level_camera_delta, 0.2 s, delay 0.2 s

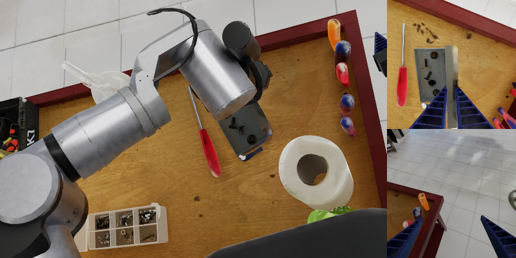R 65 695 336, -32 58 75, 92 0 40, 103. L -220 770 273, -12 97 23, 89 0 45, 15. Camera 860, -38 89 25, 92 39 0

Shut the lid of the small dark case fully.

L482502487516501468494
